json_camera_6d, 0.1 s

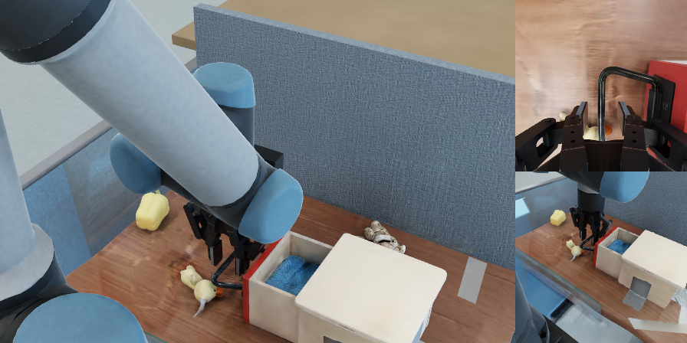R -42 127 962, 0 81 59, 87 30 -40, 34. Camera 717, 0 -80 -59
{"arm": {"position": [-0.042, 0.127, 0.962], "rotation": [0.497, -0.510, 0.702, 0.868, 0.295, -0.400], "gripper": 0.034}}

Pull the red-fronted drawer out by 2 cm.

{"arm": {"position": [-0.052, 0.122, 0.966], "rotation": [0.497, -0.519, 0.695, 0.868, 0.293, -0.402], "gripper": 0.016}}
